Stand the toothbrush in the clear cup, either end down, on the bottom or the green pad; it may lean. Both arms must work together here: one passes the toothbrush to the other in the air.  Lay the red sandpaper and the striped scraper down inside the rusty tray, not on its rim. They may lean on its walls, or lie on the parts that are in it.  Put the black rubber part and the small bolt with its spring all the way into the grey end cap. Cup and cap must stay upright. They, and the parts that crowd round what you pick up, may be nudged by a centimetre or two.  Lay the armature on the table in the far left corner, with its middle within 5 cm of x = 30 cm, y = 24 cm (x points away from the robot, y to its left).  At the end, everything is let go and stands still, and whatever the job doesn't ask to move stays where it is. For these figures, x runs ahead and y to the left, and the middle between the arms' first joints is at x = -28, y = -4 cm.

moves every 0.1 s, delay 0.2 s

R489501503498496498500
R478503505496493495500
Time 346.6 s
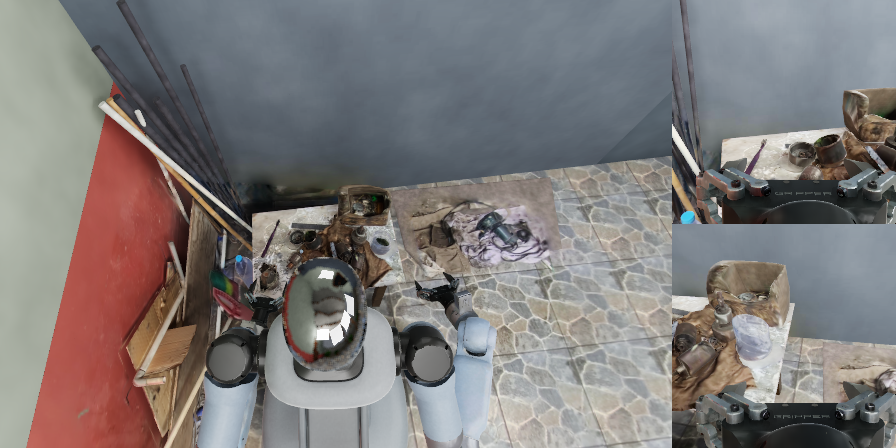C562 R578796358477558578596501528103e573756214 L444796356512528595599499488103e430741200

R461502510494487492500e547493514
R450502512493483491500e573486527
R442502513492481490500
R440504512491481489500
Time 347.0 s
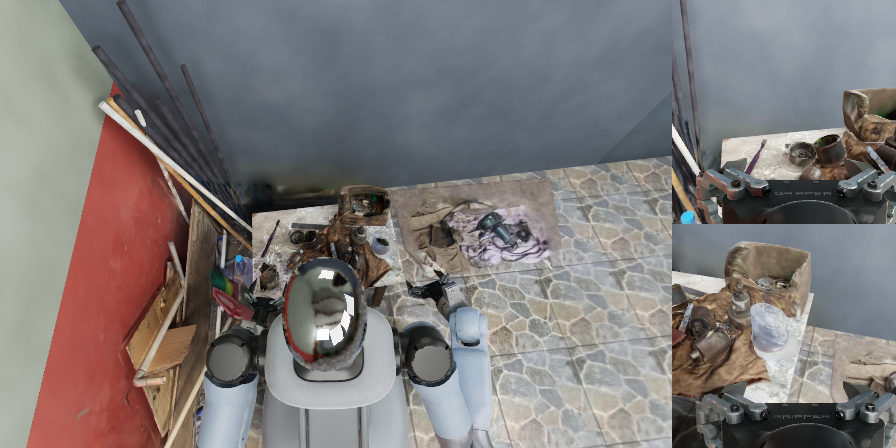C562 R563798363472568568589493544103e598746228 L444796356512528595599499488103e430741200

R437512506488478486500e629399653
R436513505487477485500e584415676
R460509503492484488500e540445625
R453511503495482492500e510494592
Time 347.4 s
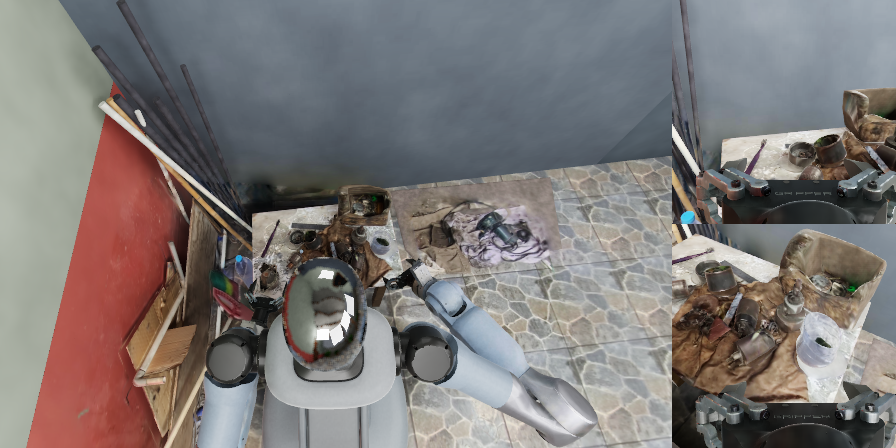C562 R545799367469578554576487564103e630721264 L444796356512528595599499488103e430741200

R454511502494487496500e499518570
R466506501494493497500e496524549
R457506506491490493500e483501587
R442506511490484490460e461467627
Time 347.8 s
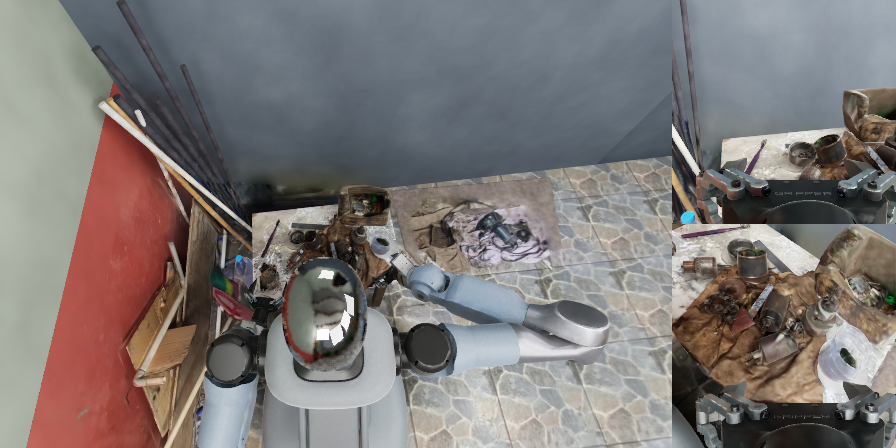C562 R534802367469585543565487574103e630703305 L444796356512528595599499488103e430741200

R444503520492479485460e436440634
R456506524494480485466
R458510521493482487486
R470522516492484488500e419460558
